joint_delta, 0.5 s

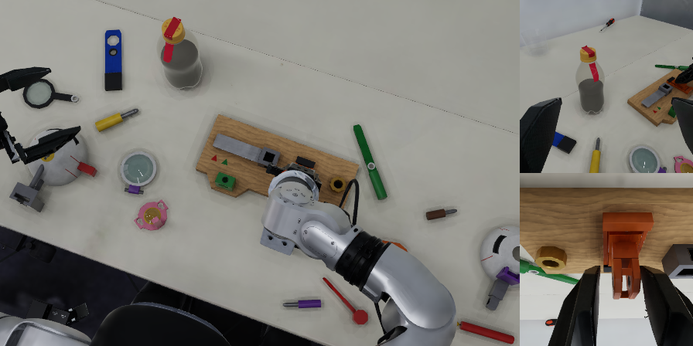R joints -68 -35 72 -3 -55 -11 71, 328 -38 40, 51 -1 -86, 3 100 1, 27. L joints -2 59 41 -1 -39 33 -71, 278 272 198, 72 -66 -21, -68 -74 1, 82. Camera 84 -55 941, 24 8 -97, 31 -95 0

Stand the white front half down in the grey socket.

R504377446345576494565501
